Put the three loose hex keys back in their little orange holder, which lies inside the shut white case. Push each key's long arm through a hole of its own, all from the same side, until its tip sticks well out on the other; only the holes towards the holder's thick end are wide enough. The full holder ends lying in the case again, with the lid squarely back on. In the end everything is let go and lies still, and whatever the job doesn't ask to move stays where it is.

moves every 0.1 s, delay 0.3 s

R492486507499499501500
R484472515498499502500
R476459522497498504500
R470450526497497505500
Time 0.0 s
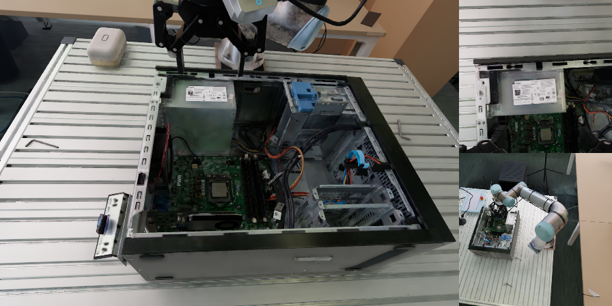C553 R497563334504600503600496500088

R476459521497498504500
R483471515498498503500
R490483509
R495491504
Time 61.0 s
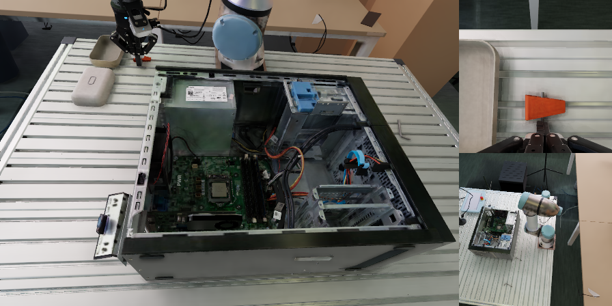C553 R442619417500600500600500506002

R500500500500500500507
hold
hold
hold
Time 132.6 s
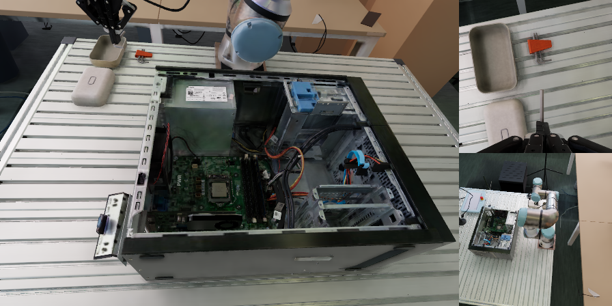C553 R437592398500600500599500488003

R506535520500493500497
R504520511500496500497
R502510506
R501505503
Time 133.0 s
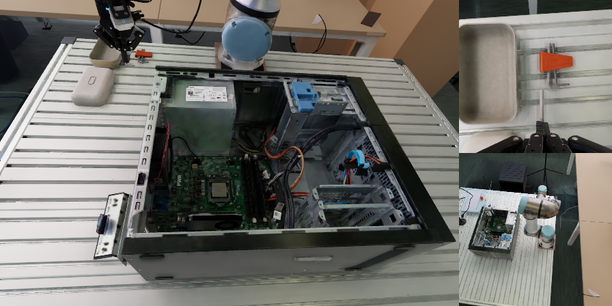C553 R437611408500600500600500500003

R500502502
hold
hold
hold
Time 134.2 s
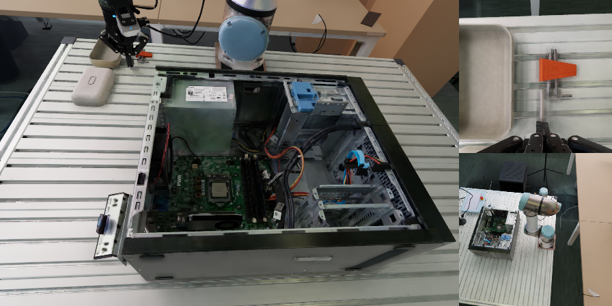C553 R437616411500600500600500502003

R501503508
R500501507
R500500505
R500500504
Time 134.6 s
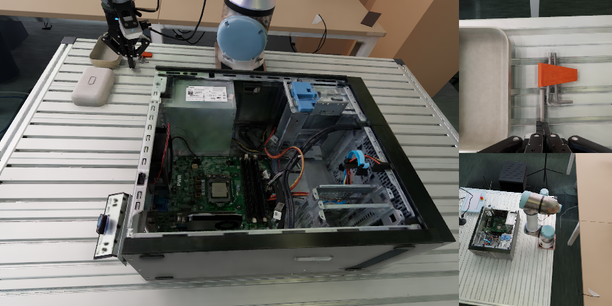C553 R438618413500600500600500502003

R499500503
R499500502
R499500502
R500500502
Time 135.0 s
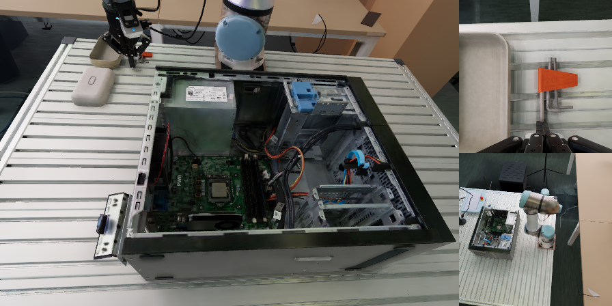C553 R438618414500600500600500502003

R500500503
R500500504
R500500505
R500500506
R500500506
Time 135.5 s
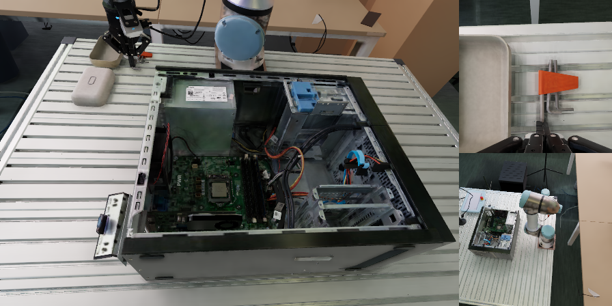C553 R438618415500600500600500502003

R500500506
R500500505
R500499505
R500499505
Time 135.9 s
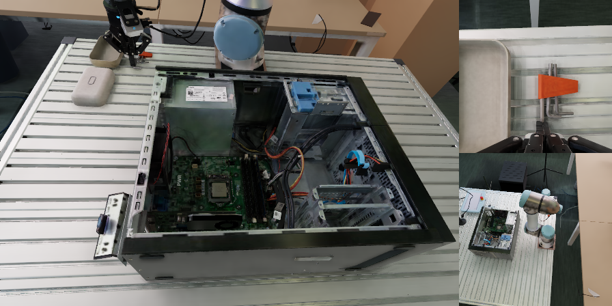C553 R438618416500600499600500502003

R500499504
R500500504
R500500504
R500500504
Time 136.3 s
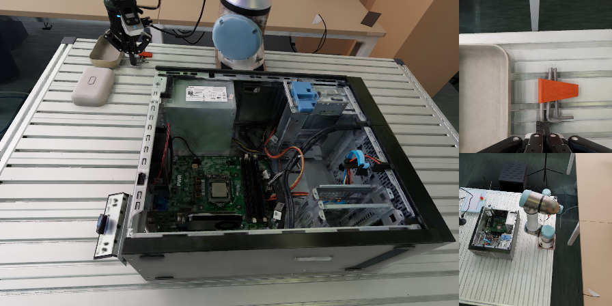C553 R438618417500600500600500502003

R500500504
R500500504
R500499504
R500499504
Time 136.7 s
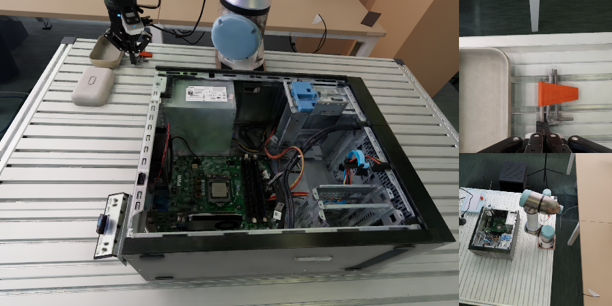C553 R438618418500600499600500502003

R500499504
R501500503
R501500502
hold
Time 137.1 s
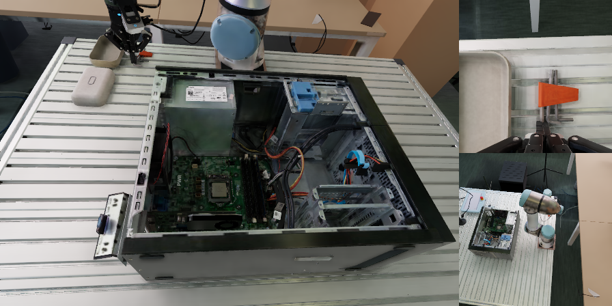C553 R437618419500600500600500502003

hold
hold
hold
R500500499500500500514
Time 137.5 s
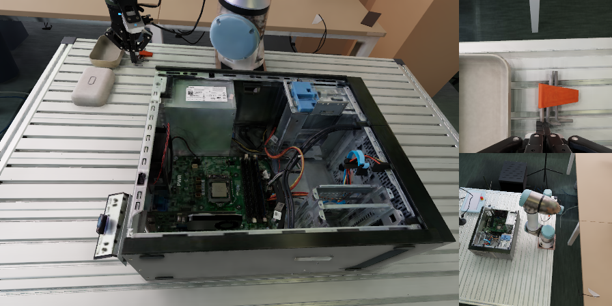C553 R438618420500600500600500502003

hold
hold
hold
R500500500500500500496
R500500500500500500490
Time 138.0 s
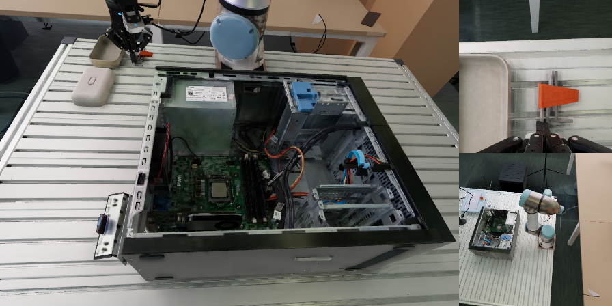C553 R438618420500600500600500502005

R500500500500500500490
R500500500500500500490
hold
hold
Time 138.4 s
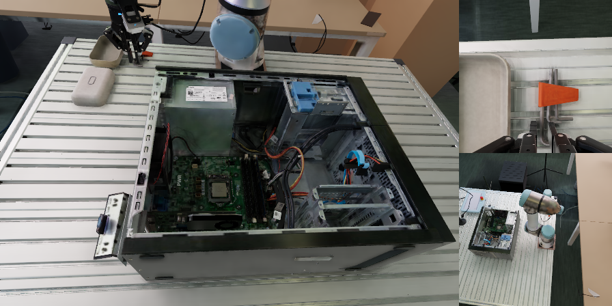C553 R438618420500600500600500502013

hold
hold
hold
hold
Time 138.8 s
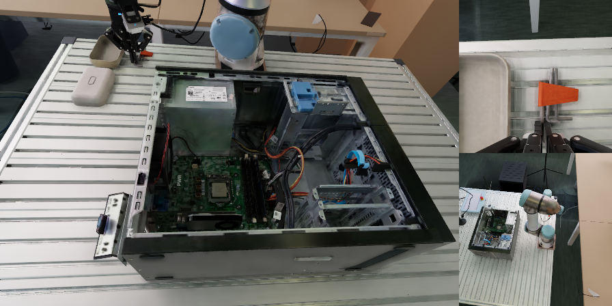C553 R438618420500600500600500502006

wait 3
R500494500
R500489500
R499489494
R497490489
R496493483
R495496479
R495498477
R496499482
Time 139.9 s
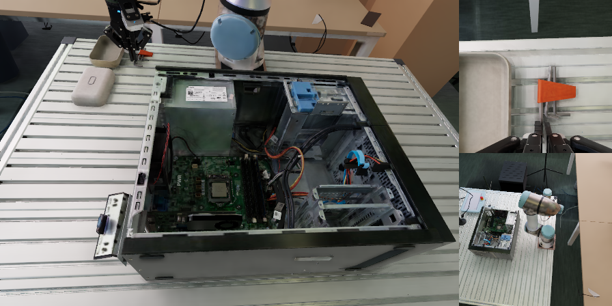C553 R438616419500600499600500502006

R497500484
R498500485
R499502489
R499505492
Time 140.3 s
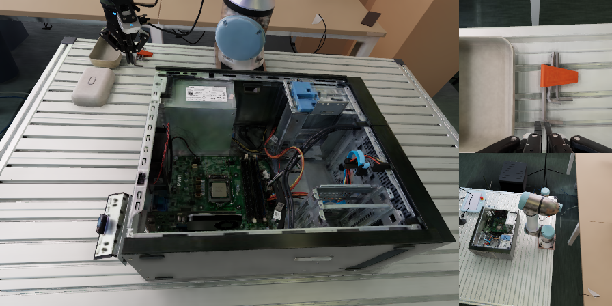C553 R437616414500600499600500502006

R499508495
R499511497
R500510500
R500508502
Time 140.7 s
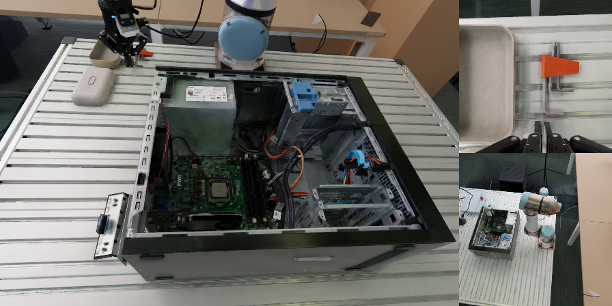C553 R437616411500600500600500502006

R500505508
R500503514
R500502519
R500501520
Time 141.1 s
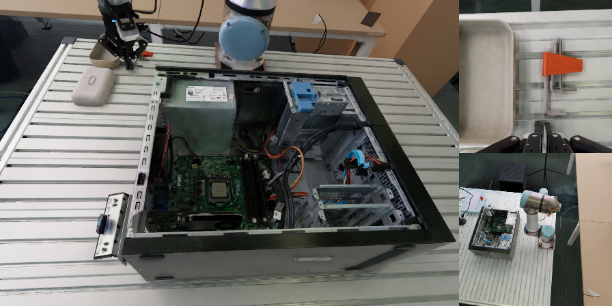C553 R436618411500600500600500502006

R499500521
R499500522
R499500519
R500500515
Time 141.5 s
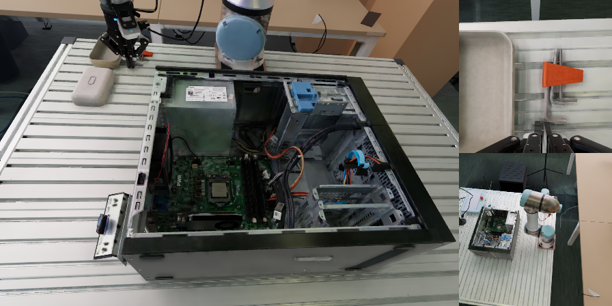C553 R436619415500600499600500502006

R500500511
R500492507
R500484504
R509472520501492500521
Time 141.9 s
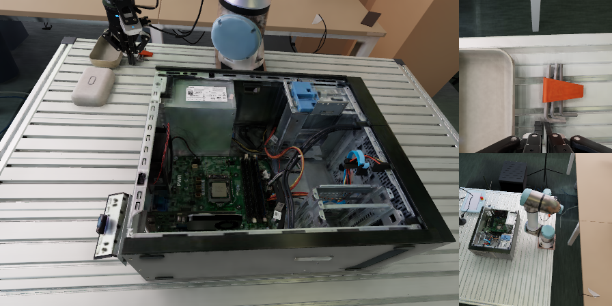C553 R436619419500600499600500502006

R517461537501484500521
R516467535501485500521
R513476528500488500521
R509486517500493500513
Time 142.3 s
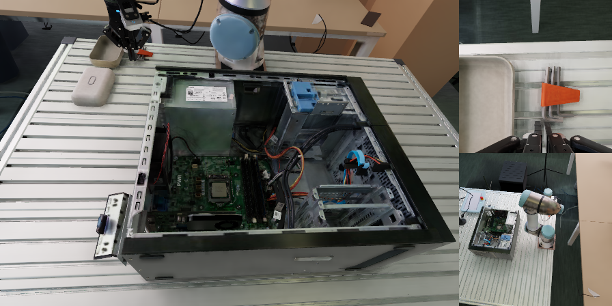C553 R437616421500600500600500504006

R505494508500496500500
R503497504
R501499502
R501500501
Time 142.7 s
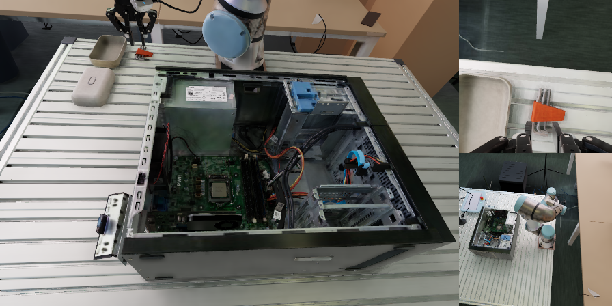C553 R440609429500600500599500515027

hold
hold
hold
hold
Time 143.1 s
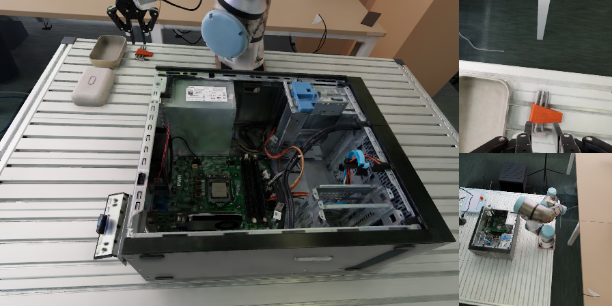C553 R441608429500600500599500517028

hold
R500500499500497500500
R501501500500492500500
R501502500500486500500
R502503501500480500500
R503503501500475500500
R504504502500470500500
R505504502500466500500
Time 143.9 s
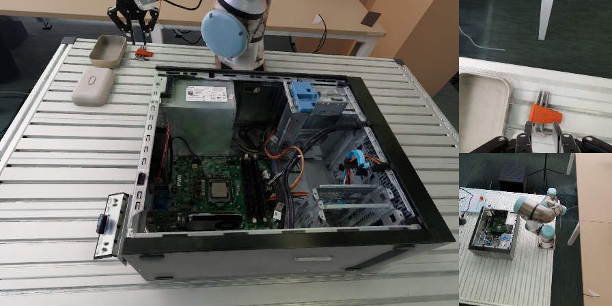C553 R441609429500600500598500522028

R505504502500463500500
R505505502500460500500
R505505502500458500500
R505505503500456500500
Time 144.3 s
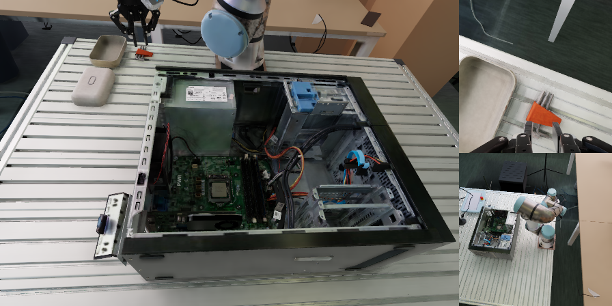C553 R442610430500600500590500544028

R506505503500455500500
R506505503500455500500
R506505503500456500500
R505505502500458500500
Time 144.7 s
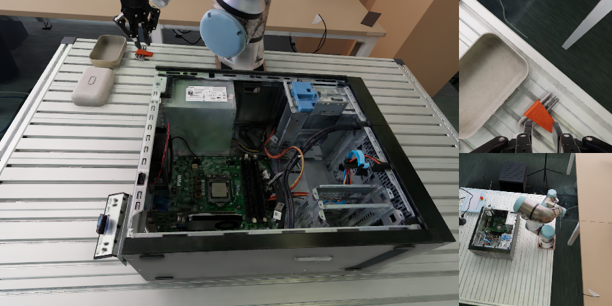C553 R443611430500600500569500572028

R505505502500460500500
R504504502500464500500
R504504502500468500500
R503503502500472500500
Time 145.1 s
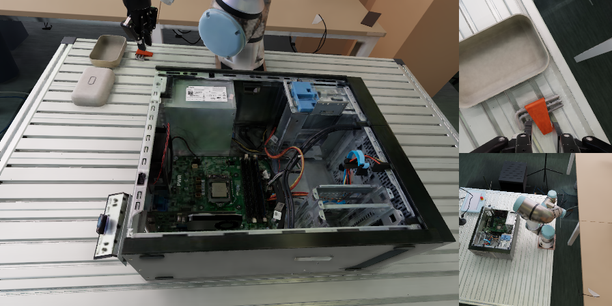C553 R445612431500600500539500592028

R503502502500477500500
R502501501500483500500
R501501501500489500500
R501500501500494500500
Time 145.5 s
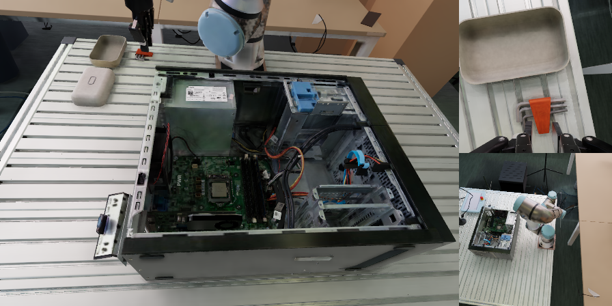C553 R446613431500600500512500599028

hold
hold
hold
hold
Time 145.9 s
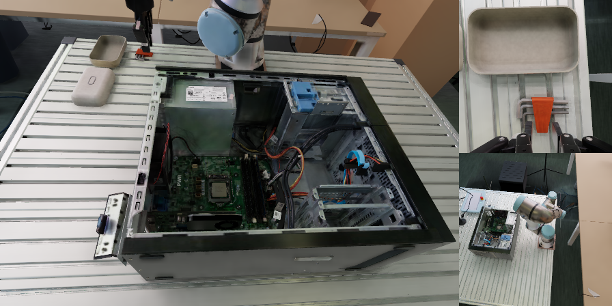C553 R446614431500600500501500600028

R500505500500502500500
R500510500500504500500
R500513500500504500500
R500515500500503500500
